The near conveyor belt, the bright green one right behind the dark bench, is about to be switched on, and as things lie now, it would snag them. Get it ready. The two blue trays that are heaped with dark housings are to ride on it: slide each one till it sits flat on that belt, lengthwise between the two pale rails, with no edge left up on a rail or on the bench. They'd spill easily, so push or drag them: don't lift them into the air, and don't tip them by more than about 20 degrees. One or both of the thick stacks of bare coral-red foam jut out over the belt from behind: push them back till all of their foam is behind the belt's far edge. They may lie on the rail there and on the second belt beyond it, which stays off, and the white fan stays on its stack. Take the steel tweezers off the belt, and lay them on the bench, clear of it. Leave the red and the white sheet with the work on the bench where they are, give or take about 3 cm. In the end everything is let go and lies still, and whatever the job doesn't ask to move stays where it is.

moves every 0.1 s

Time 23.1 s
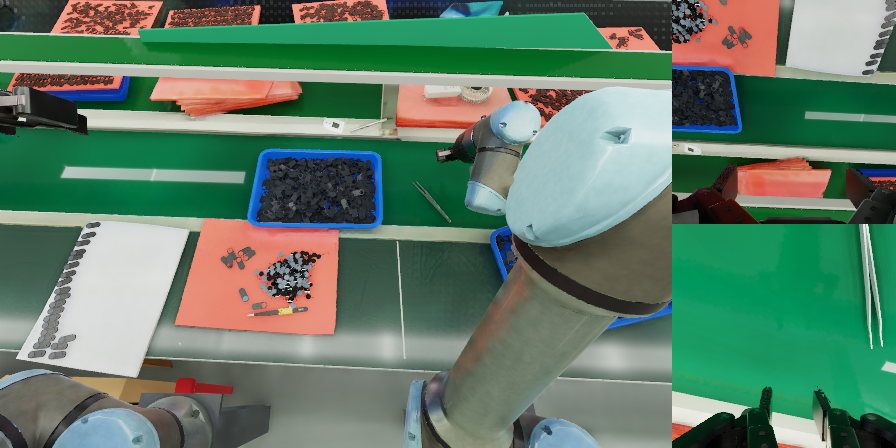C562 R568678390496590543403506478036 L401581329500587550400500500088

R481495458472478492500
R482501458473479492500
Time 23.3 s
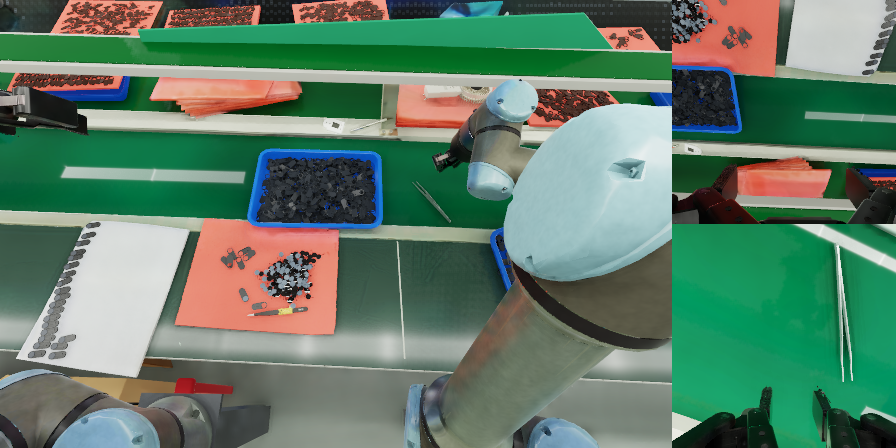C562 R564677382496597525407505464036 L401581329500587550400500500088

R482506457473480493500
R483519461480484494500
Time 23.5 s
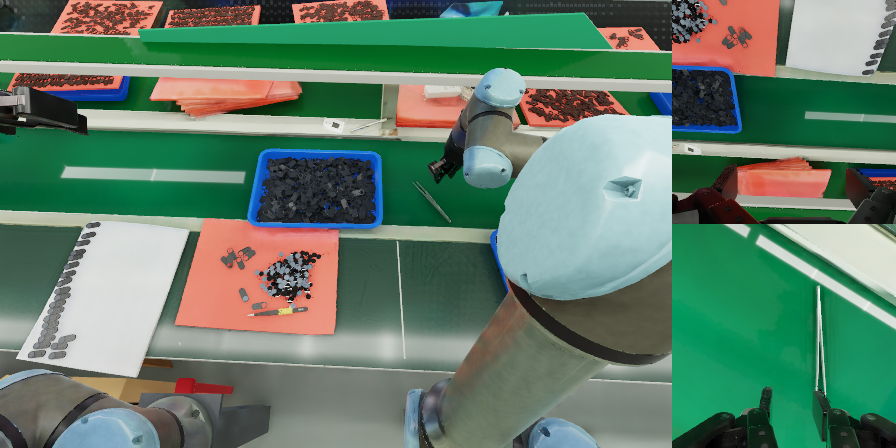C562 R561679375498600509412502453036 L401581329500587550400500500088

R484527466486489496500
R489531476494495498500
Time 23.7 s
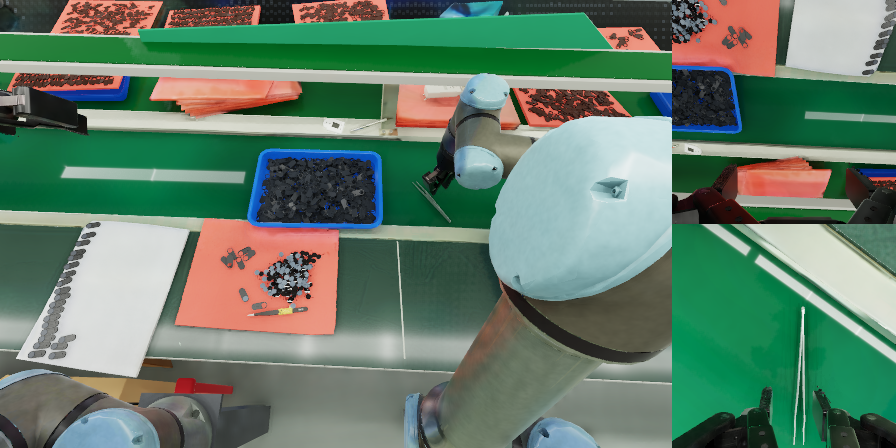C562 R558684369500600502415501447036 L401581329500587550400500500088

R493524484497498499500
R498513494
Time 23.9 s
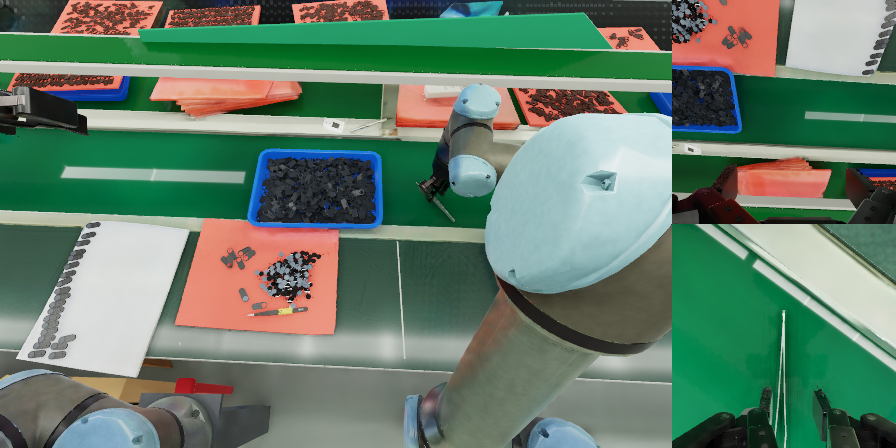C562 R557688367500600500416500446036 L401581329500587550400500500088

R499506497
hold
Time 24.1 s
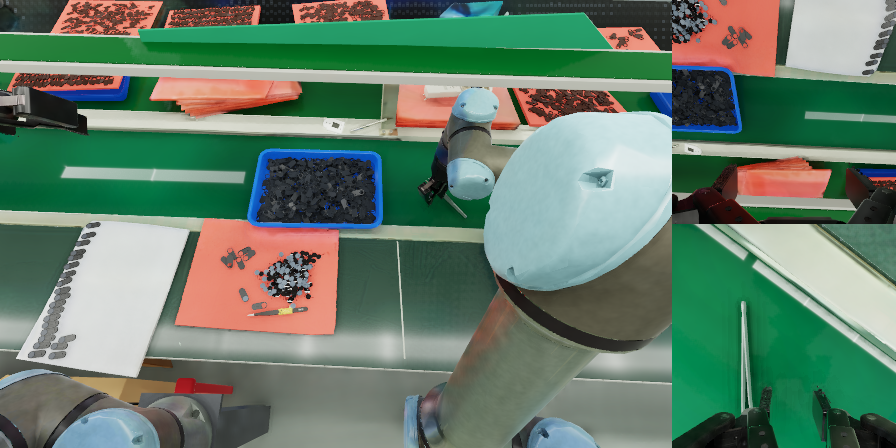C562 R557689366500600500416500446036 L401581329500587550400500500087

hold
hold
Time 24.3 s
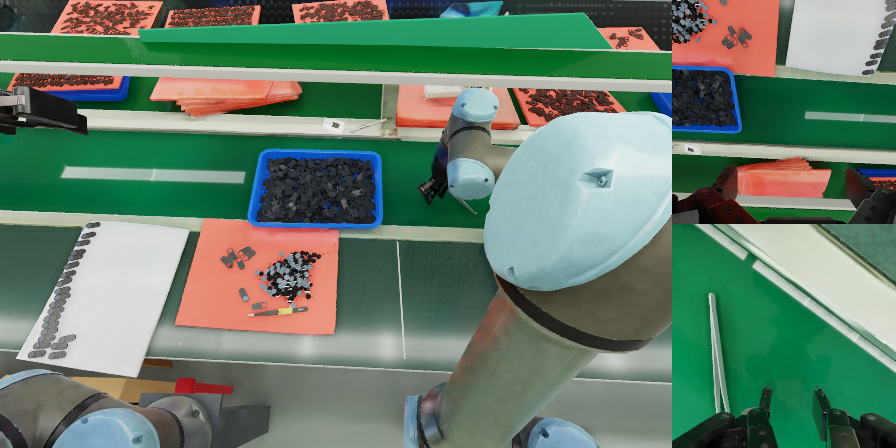C562 R557689366500600500416500446036 L401581329500587550400500500087

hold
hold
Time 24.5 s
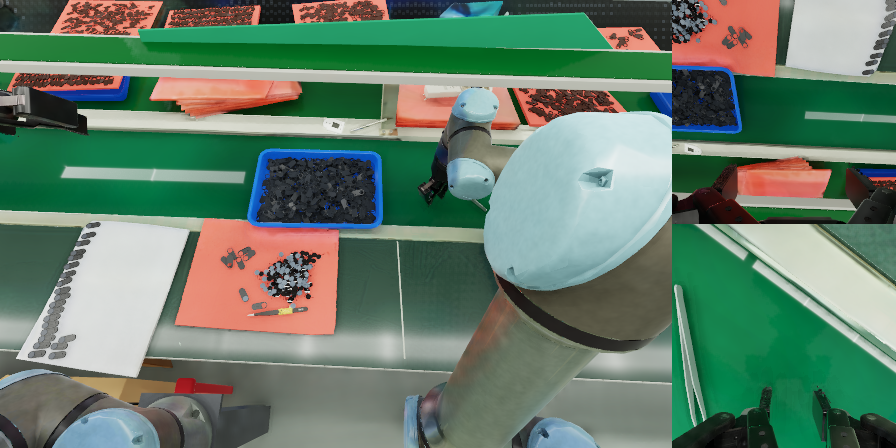C562 R557689366500600500416500446036 L401581329500587550400500500087

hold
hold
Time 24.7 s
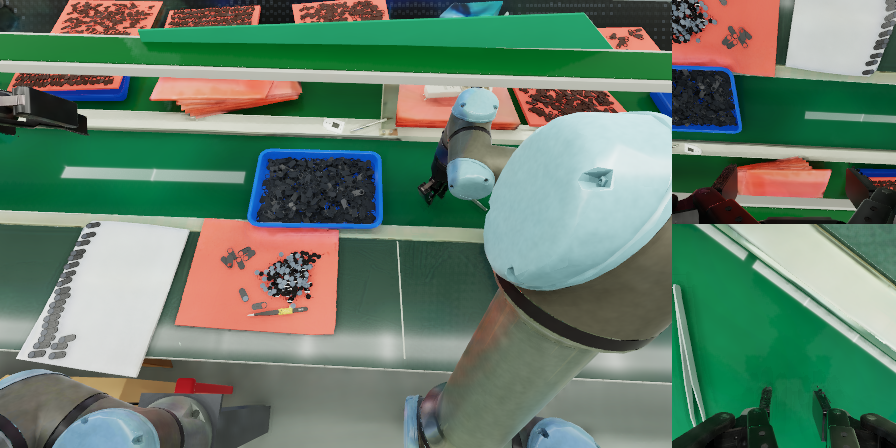C562 R557689366500600500416500446036 L401581329500587550400500500087

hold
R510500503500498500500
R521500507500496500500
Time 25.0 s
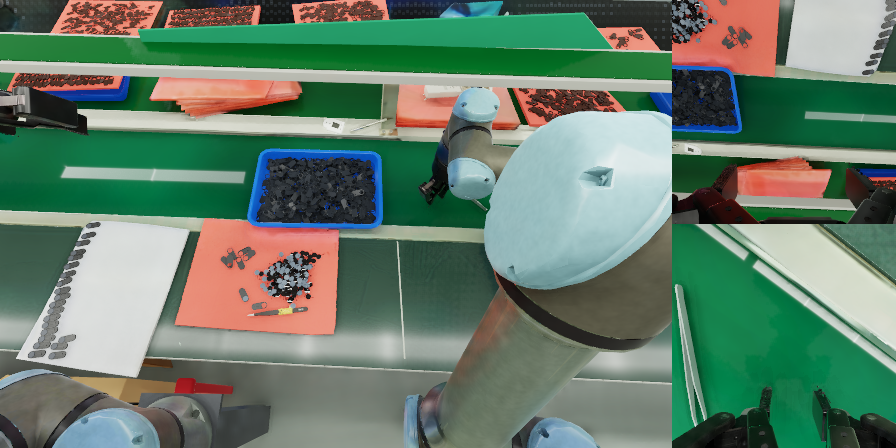C562 R559689367500600500416500445036 L401581329500587550400500500087

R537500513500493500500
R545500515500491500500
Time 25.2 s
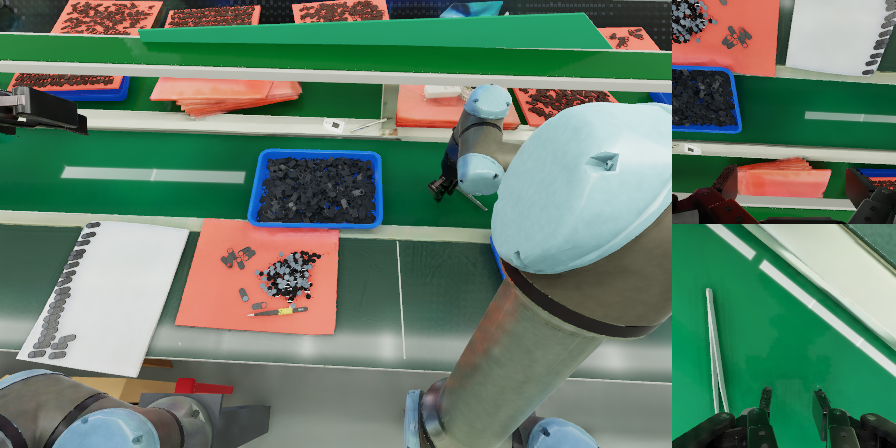C562 R565689369500600500419500442036 L401581329500587550400500500087

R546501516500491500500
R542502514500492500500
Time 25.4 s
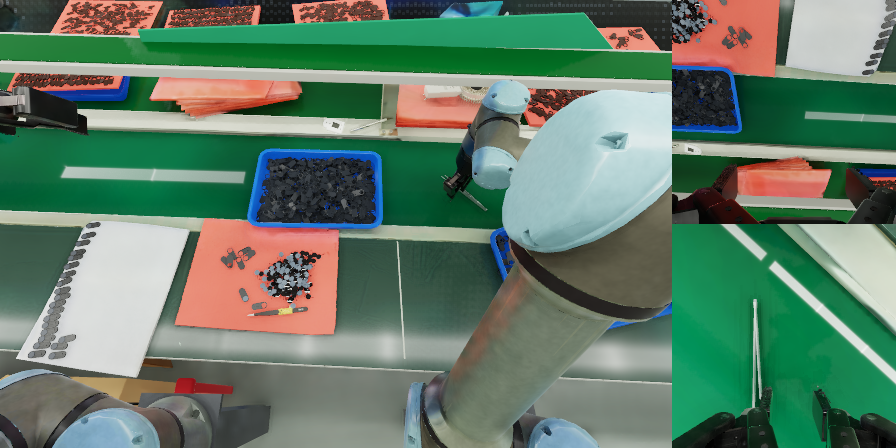C562 R574689372500600500422500437036 L401581329500587550400500500087

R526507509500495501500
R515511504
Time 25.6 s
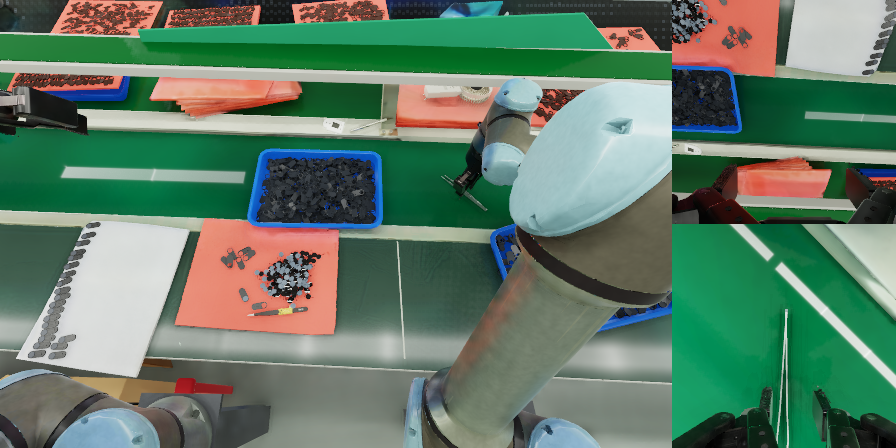C562 R579690374500600500424500435036 L401581329500587550400500500087

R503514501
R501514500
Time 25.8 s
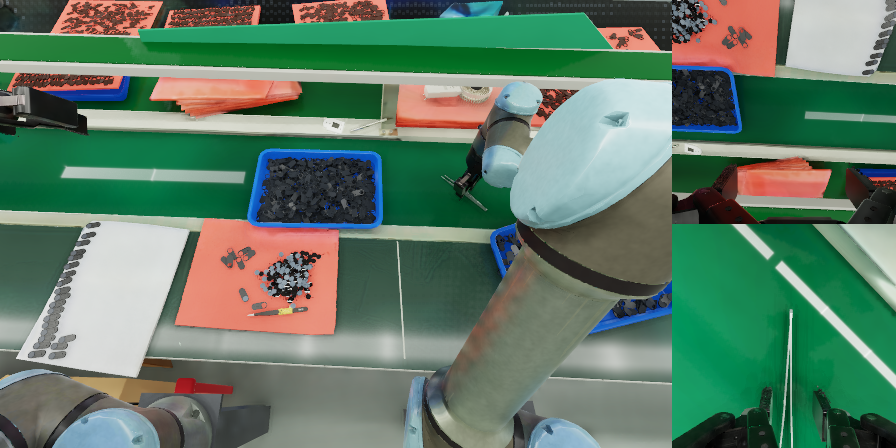C562 R579692374500600500424500435036 L401581329500587550400500500087

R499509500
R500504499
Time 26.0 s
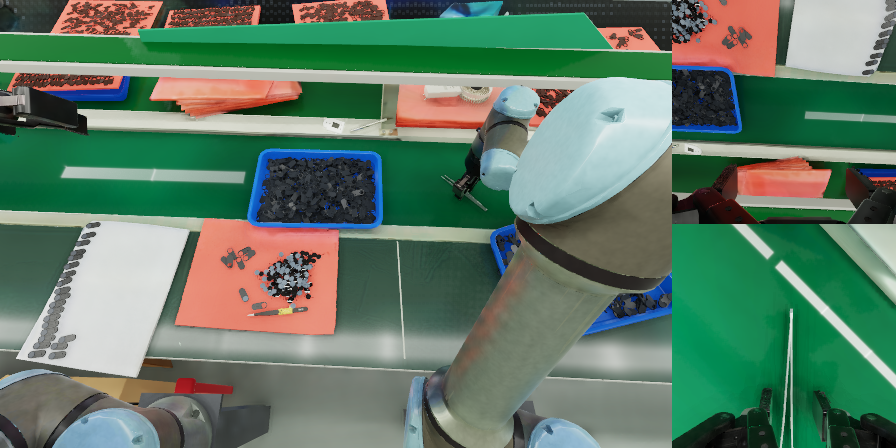C562 R579694374500600500424500435036 L401581329500587550400500500087

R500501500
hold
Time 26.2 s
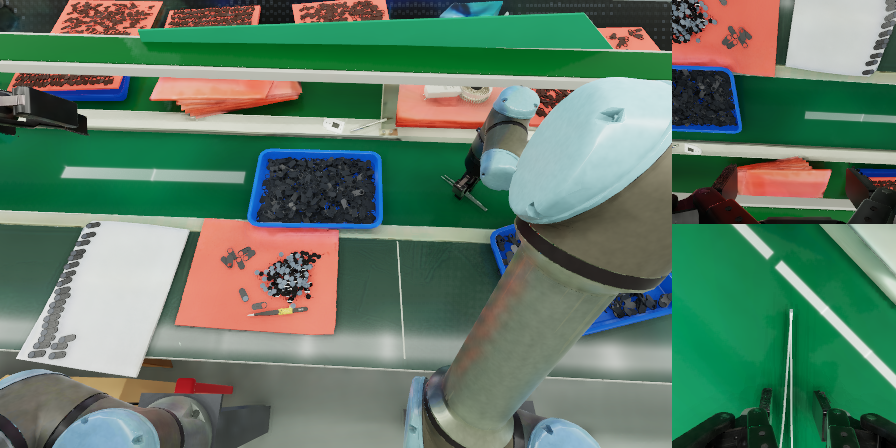C562 R579694374500600500424500435036 L401581329500587550400500500087

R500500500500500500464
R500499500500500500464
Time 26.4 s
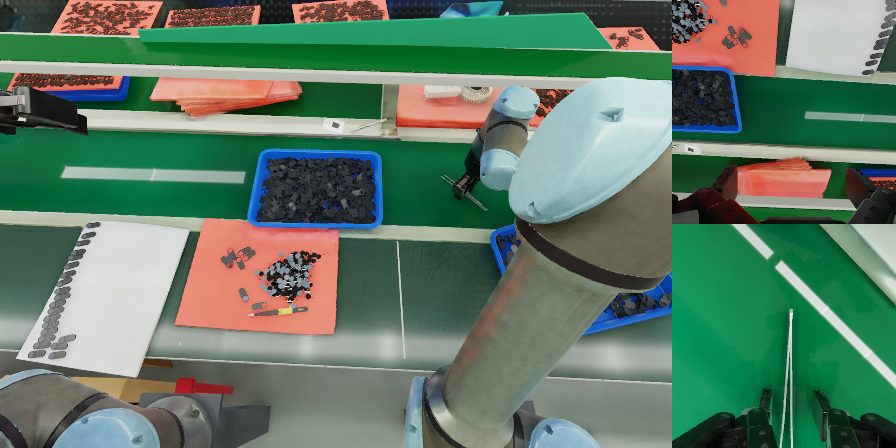C562 R579694374500600500424500435028 L401581329500587550400500500087

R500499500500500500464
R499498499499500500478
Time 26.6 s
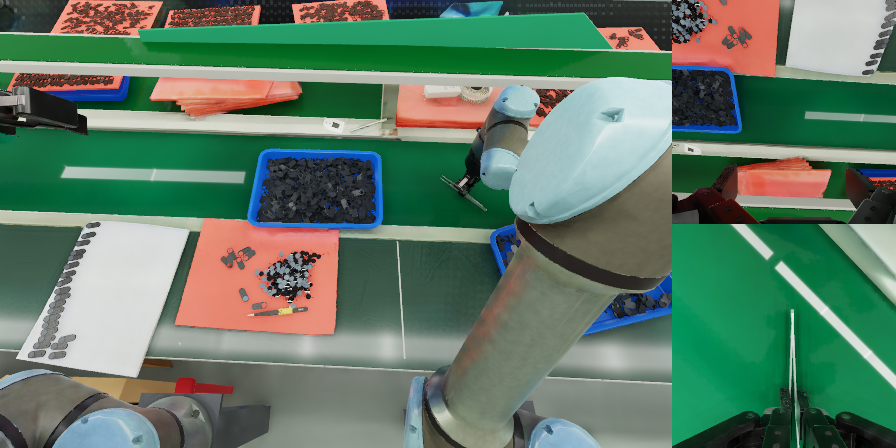C562 R579694374500600500424500435007 L401581329500587550400500500087

R500498500500500500493
R500498500500500500493
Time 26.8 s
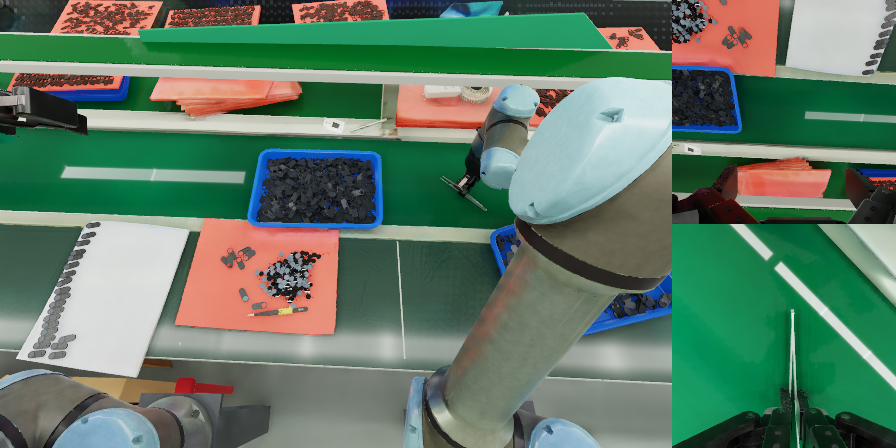C562 R579694374500600499424499435007 L401581329500587550400500500087

R500499500501500500493
hold
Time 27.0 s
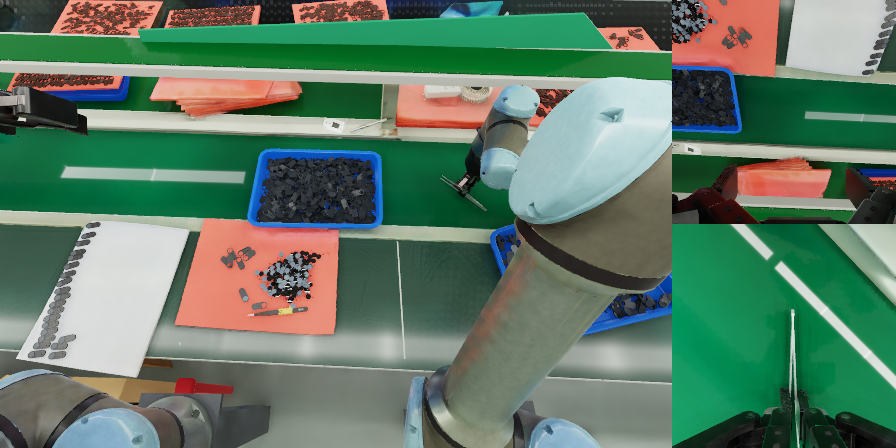C562 R579694374500600500424500435007 L401581329500587550400500500087

R499488499
R498478498500501500493
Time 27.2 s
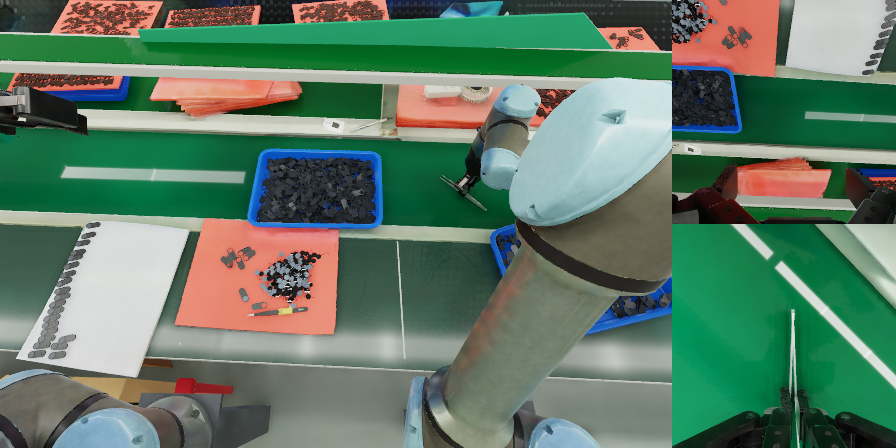C562 R579692373500600500424500435006 L401581329500587550400500500087

R494457491500503500493
R491444486500505500493
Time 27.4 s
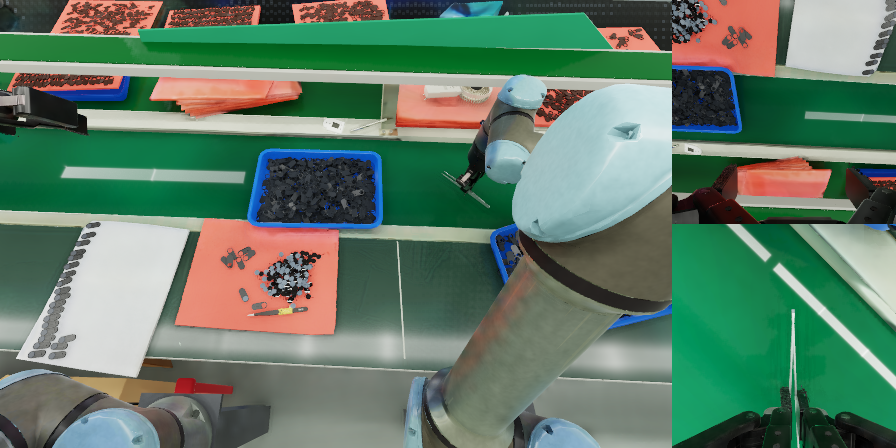C562 R578684372500600500423500436006 L401581329500587550400500500087

R480448467500511500493
R471463452500516500493
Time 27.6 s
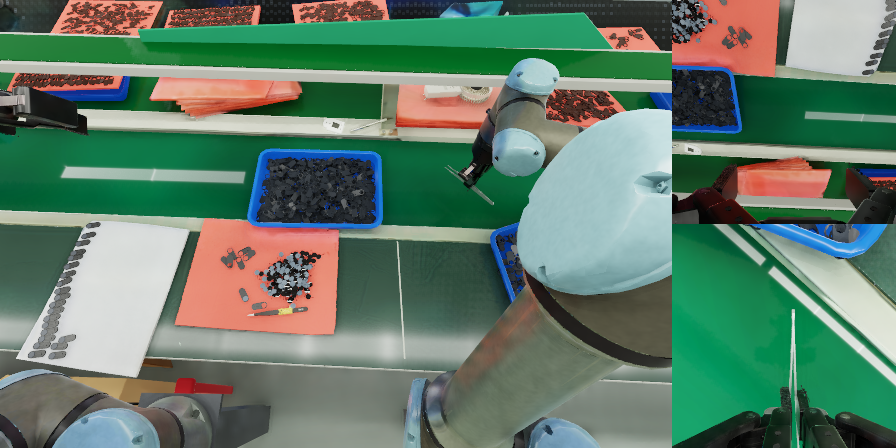C562 R575675366500600500419499442006 L401581329500587550400500500087

R463483438500520500493
R462491437500521499493
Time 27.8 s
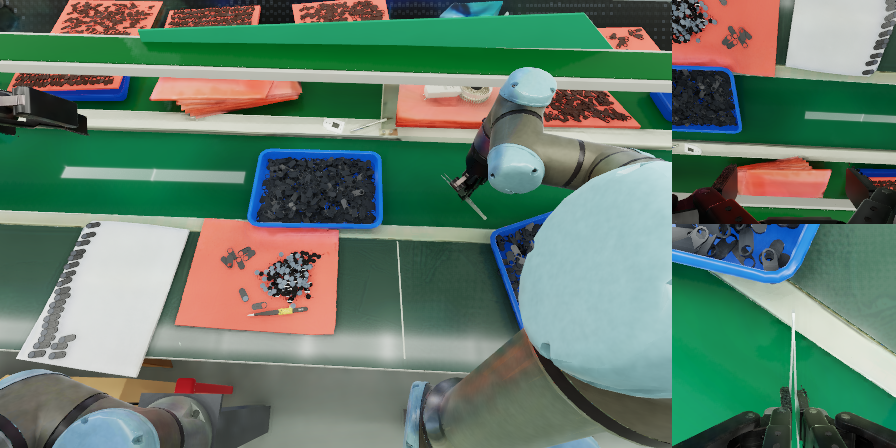C562 R568672355500600500412499452006 L401581329500587550400500500087

R461499435500521499493
R461498435500522500493
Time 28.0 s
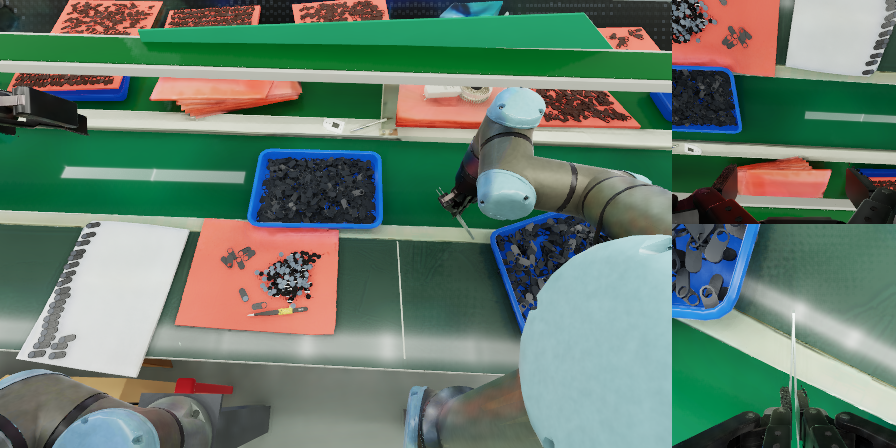C562 R561672343500600499406500465006 L401581329500587550400500500087

R461498435501521500493
R461498436501522500493
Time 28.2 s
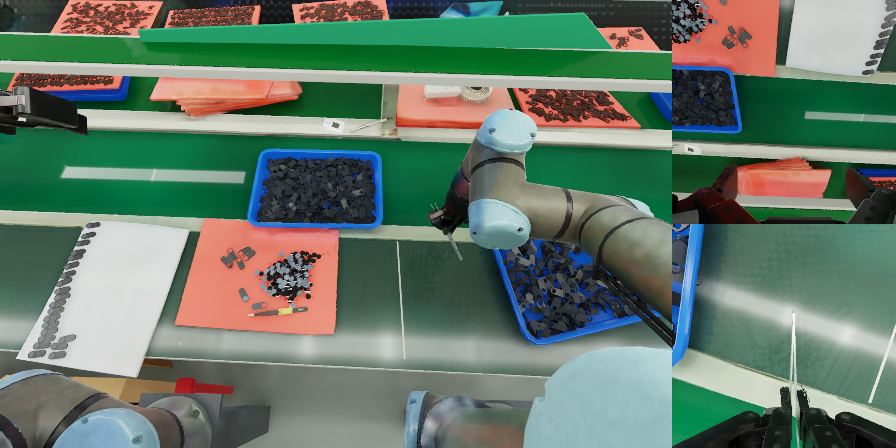C562 R554671331500600500403500478006 L401581329500587550400500500087

R461499435500521500493
R462499436500521500493
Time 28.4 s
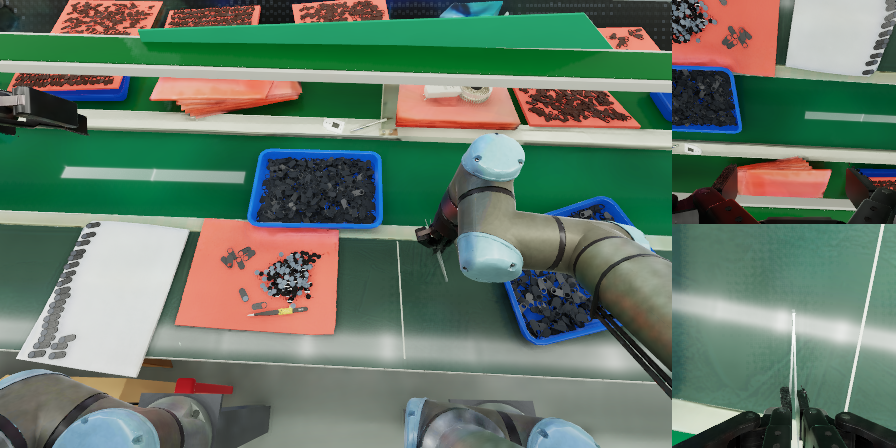C562 R547671320500600500400500491006 L401581329500587550400500500087

R468511447500516500493
R475524459500512500493
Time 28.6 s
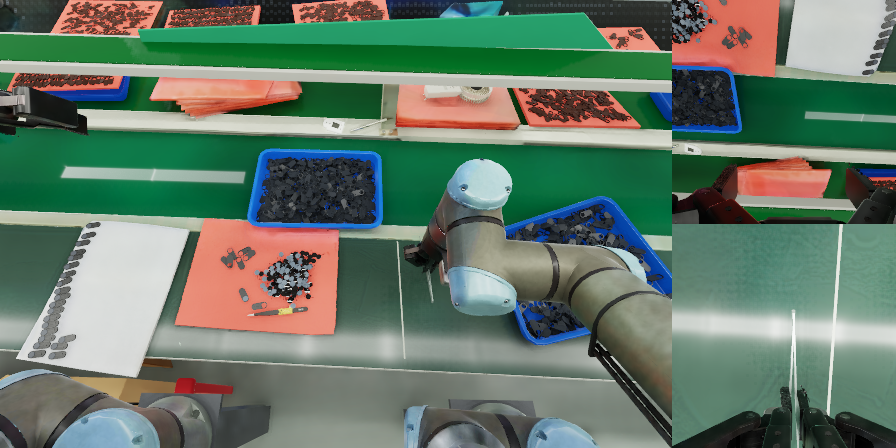C562 R541673311500600500400500501006 L401581329500587550400500500087

R487534477500506500493
R492534487
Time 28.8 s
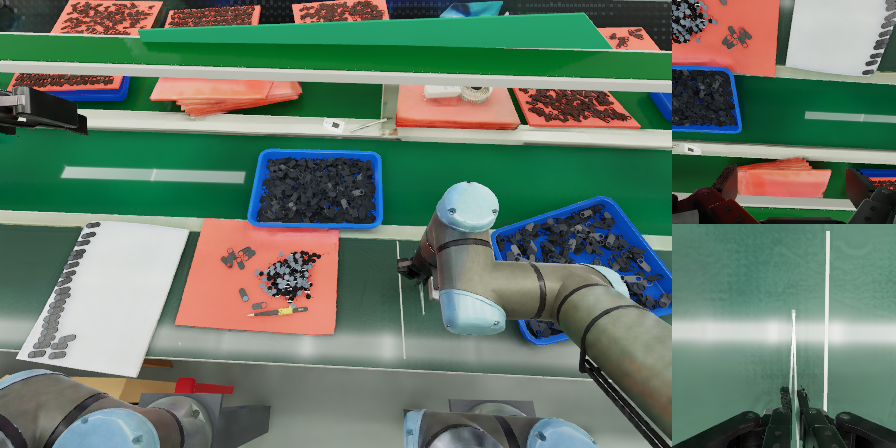C562 R538679307500600500400500505006 L401581329500587550400500500087

R497526496
R499519498
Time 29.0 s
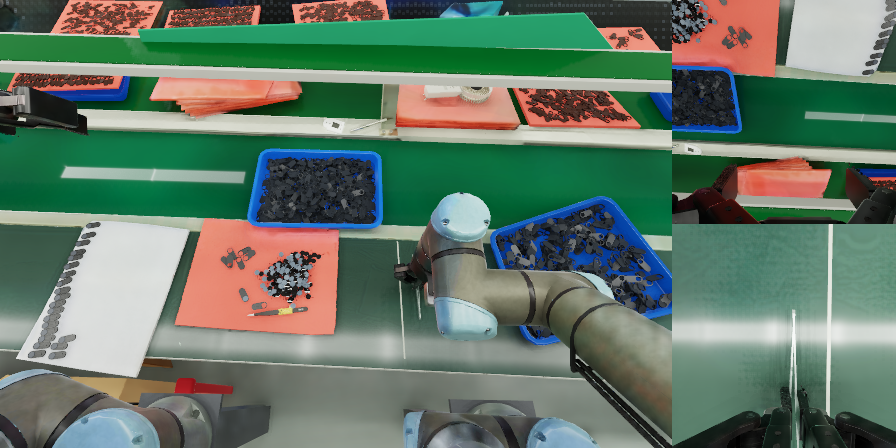C562 R538683306500600500400500505006 L401581329500587550400500500087

R500509499
R500505499
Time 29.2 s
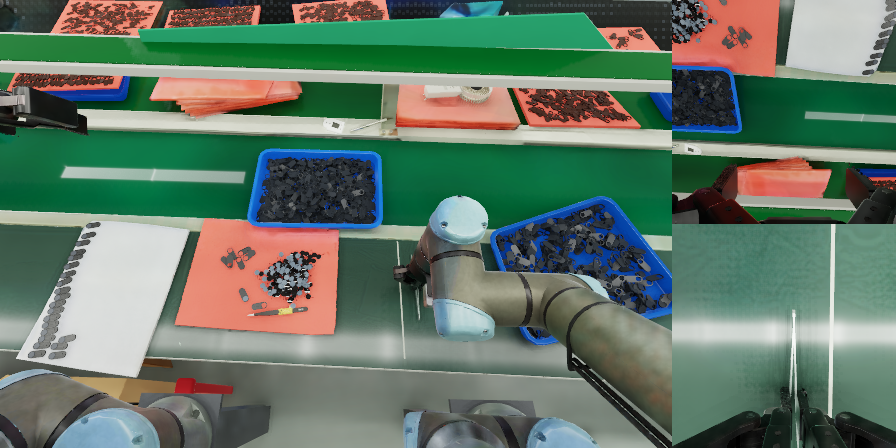C562 R538685306500600500400500505006 L401581329500587550400500500087

hold
hold
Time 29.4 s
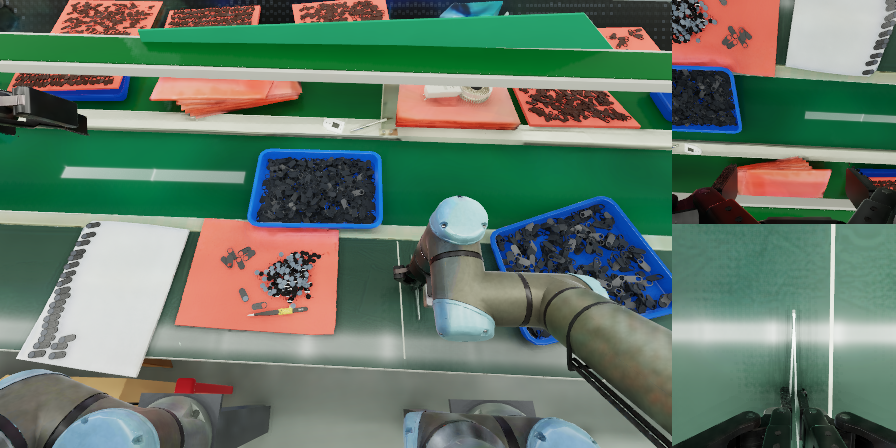C562 R538685306500600500400500505006 L401581329500587550400500500087

R500500499500500500540
R500500499500500500540
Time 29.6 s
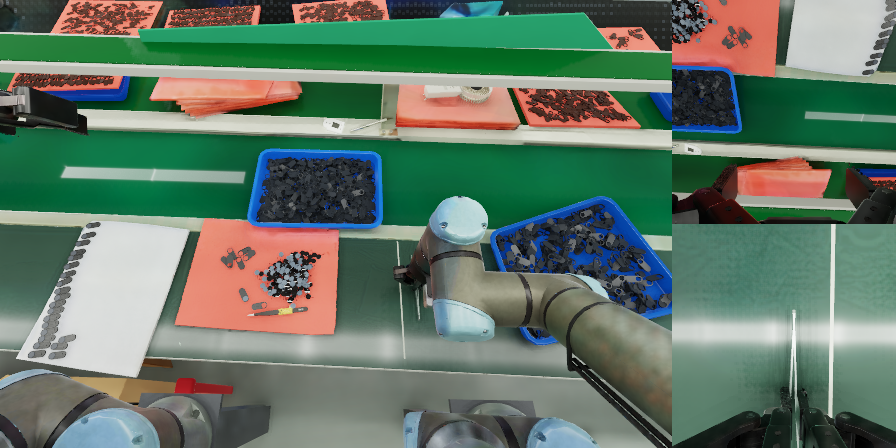C562 R538685306500600500400500505012 L401581329500587550400500500087

R500500500500500500540
R500500500500500500540
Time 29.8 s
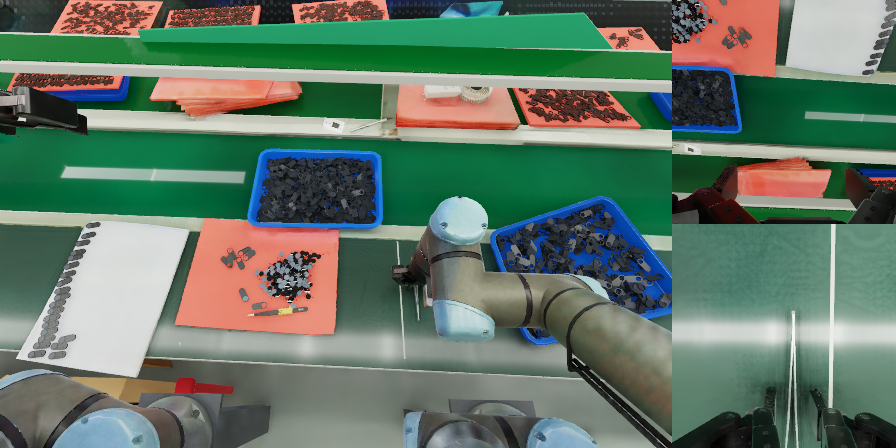C562 R538685306500600500400500505036 L401581329500587550400500500087

R500499500500500500530
R500499500500500500518
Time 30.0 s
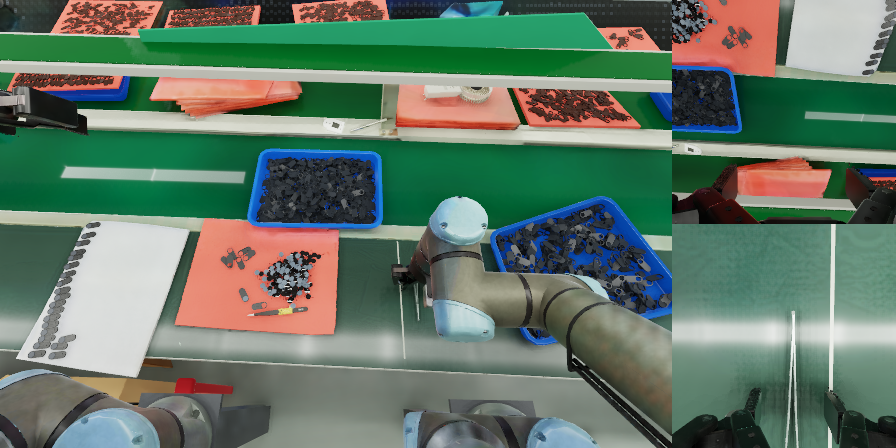C562 R538685306500600500400500505057 L401581329500587550400500500087

R500499500500500500505
hold
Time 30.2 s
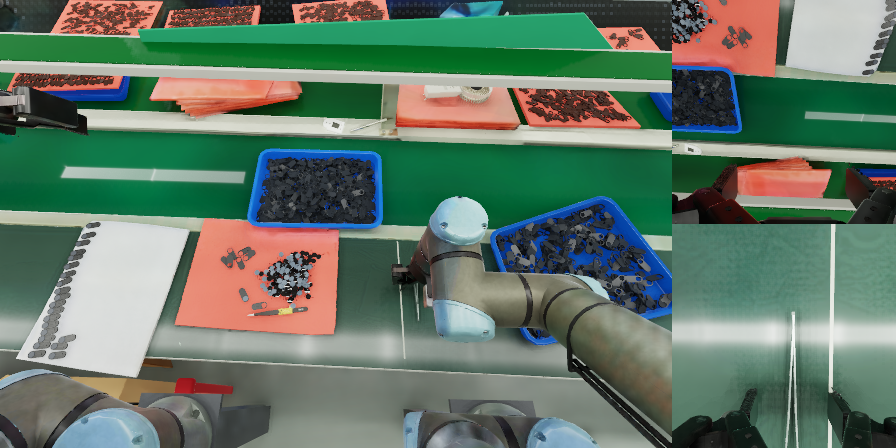C562 R538685306500600500400500505060 L401581329500587550400500500087

hold
R503490500500500500528
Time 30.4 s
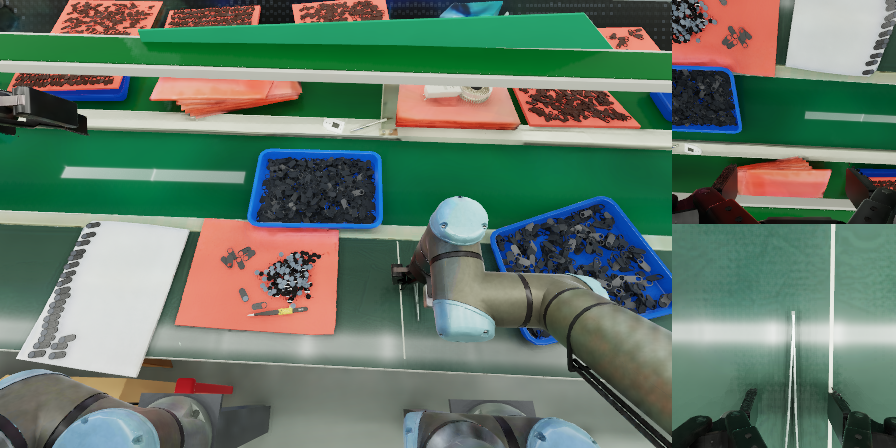C562 R538685306500600500400500505060 L401581329500587550400500500087

R505480499500500500528
R514459497500499500527
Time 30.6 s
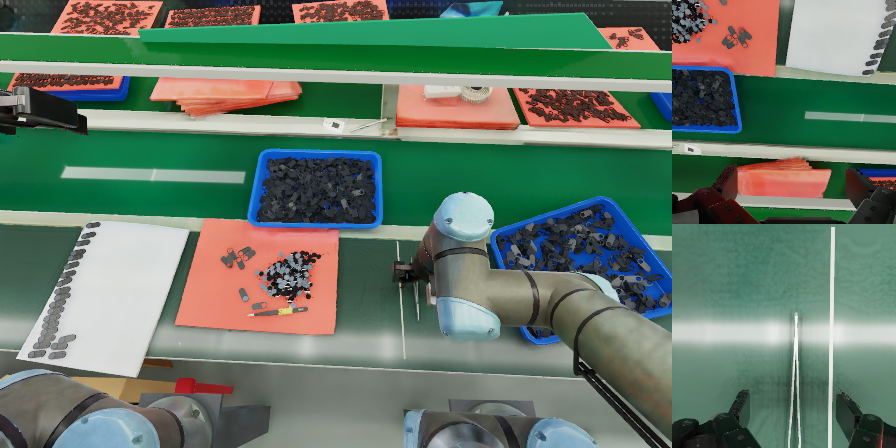C562 R539681305500600500400500505078 L401581329500587550400500500087

R520448494500499500515
R540451489500498500500
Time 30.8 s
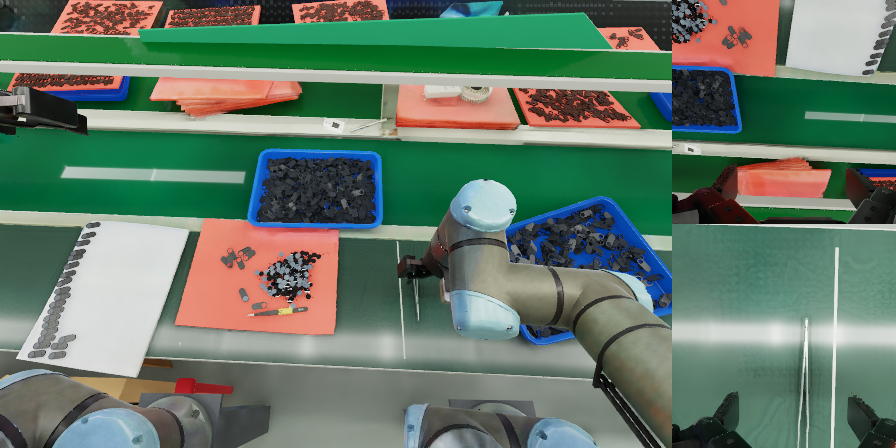C562 R543671304500600500400500504087 L401581329500587550400500500087

R554465484500497500500
R568484480500495500500
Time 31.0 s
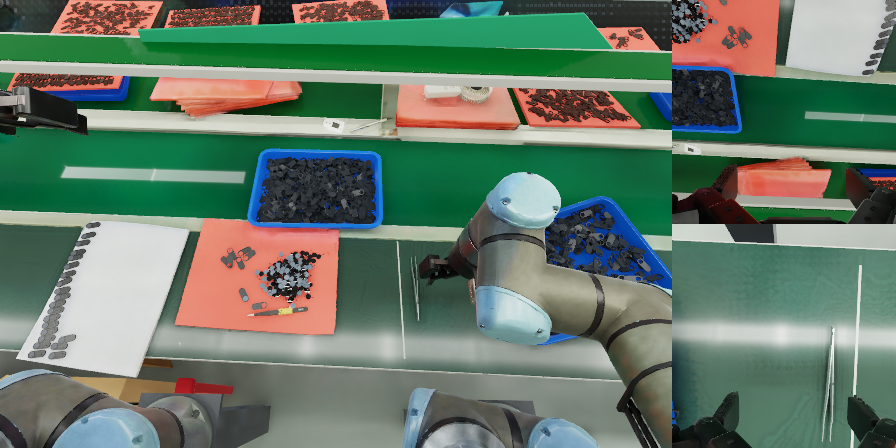C562 R554665301500600500400500502087 L401581329500587550400500500087

R570494479500494500500
R572502478500494500500
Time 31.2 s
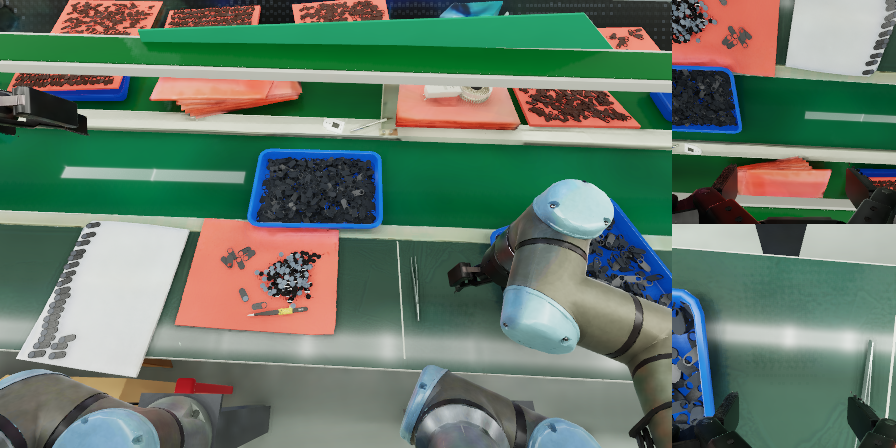C562 R567664297500600500400500498087 L401581329500587550400500500087

R571503479500494500500
R571503478500494500500
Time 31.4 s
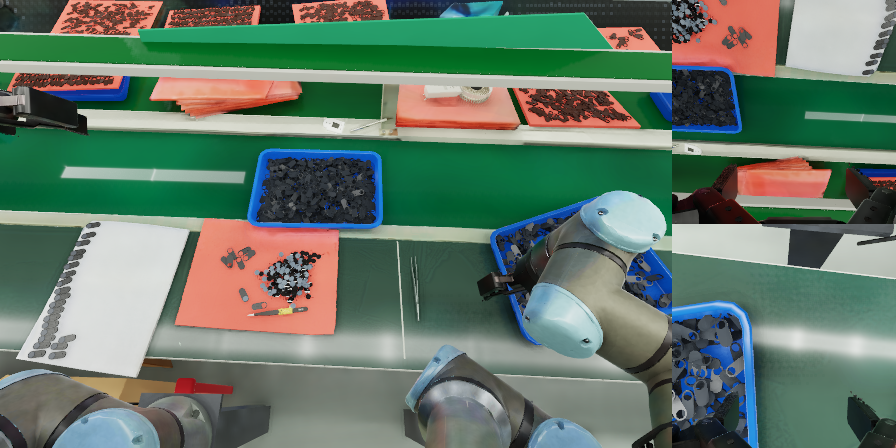C562 R580665293500600500400500494087 L401581329500587550400500500087

R571503478500494500500
R571502478500494500500
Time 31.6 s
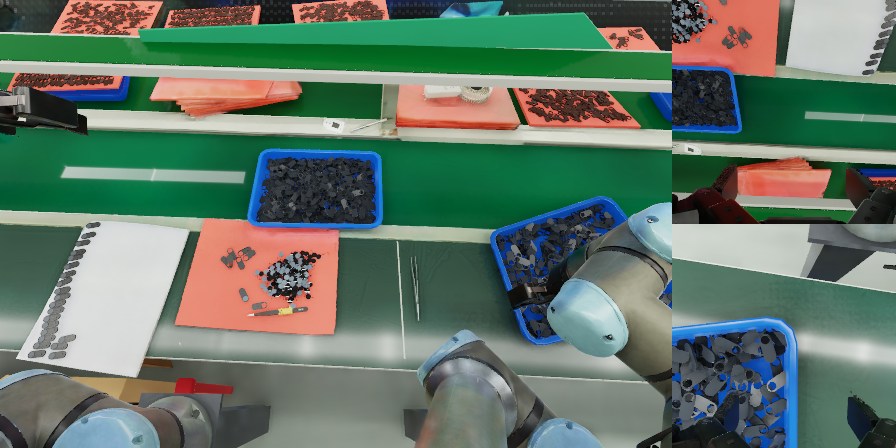C562 R593665289501600500400501490087 L401581329500587550400500500087

R571502479500494501500
R571502479500494501500
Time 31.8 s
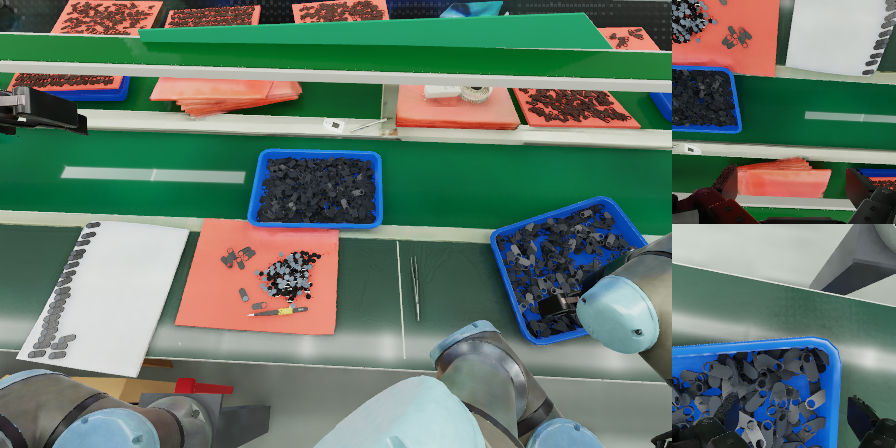C562 R605665286500600500401500487087 L401581329500587550400500500087

R572502479500494500500
R569505480500495500500
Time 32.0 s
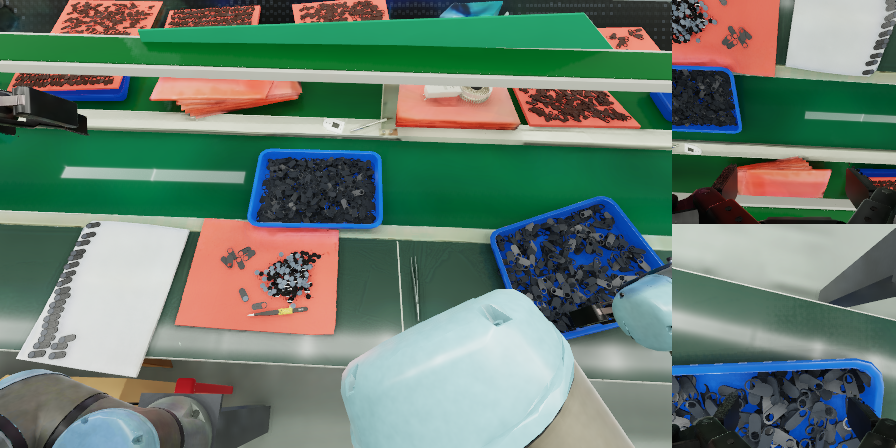C562 R618666282500600500401500483087 L401581329500587550400500500087

R567508480500495500500
R554518484500497501500
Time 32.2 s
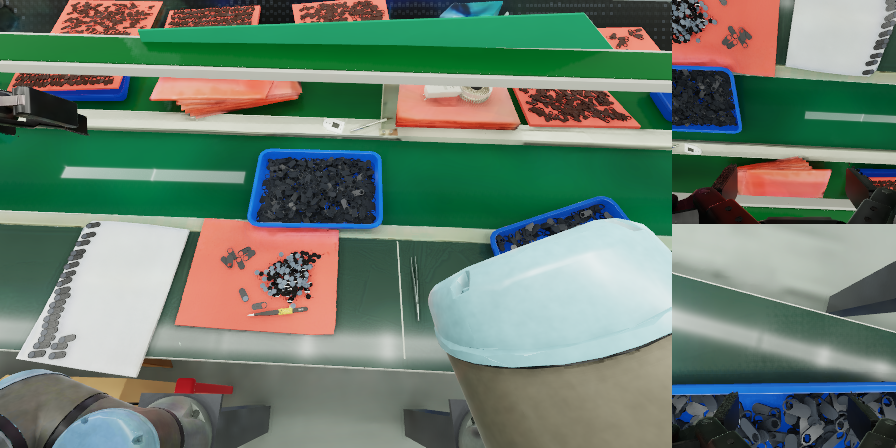C562 R630667278500600500402500480087 L401581329500587550400500500087

R543526487
R525526493
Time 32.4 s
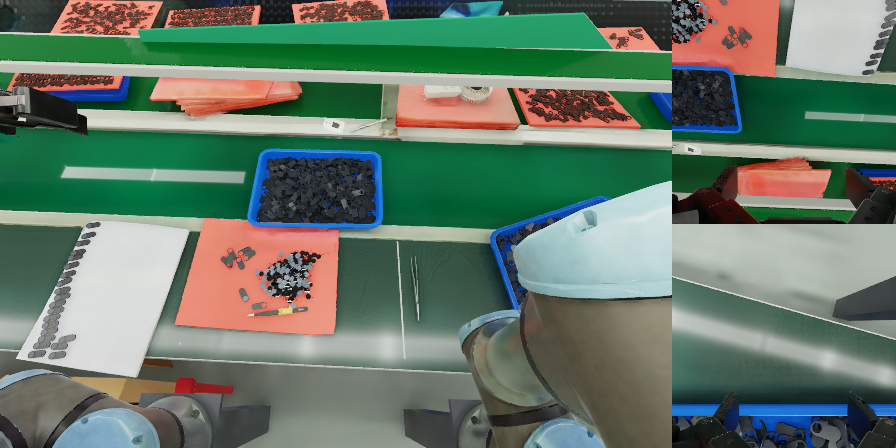C562 R637672276500600500402500480087 L401581329500587550400500500087

R517521495
R506511498
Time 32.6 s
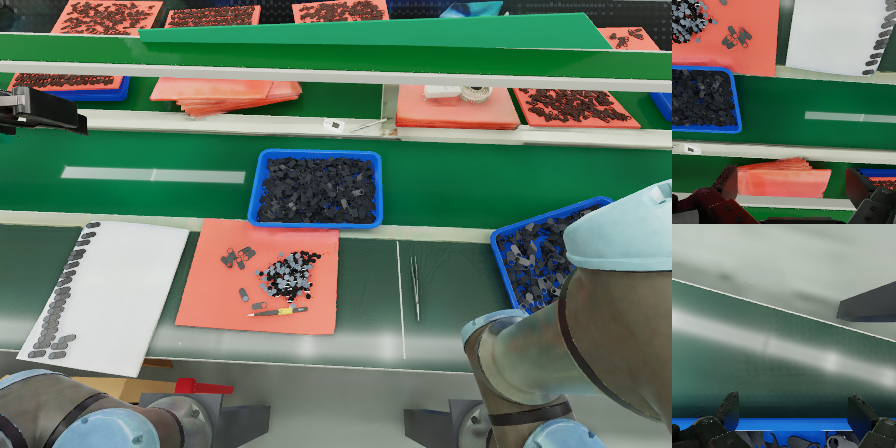C562 R640675275500600500402500480087 L401581329500587550400500500087

R502506499
hold
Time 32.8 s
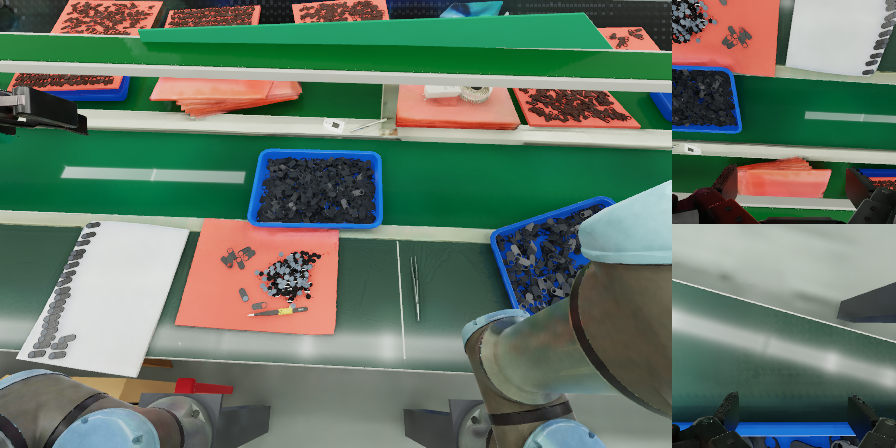C562 R640676275500600500402500480087 L401581329500587550400500500087

hold
R499511500
R499521500
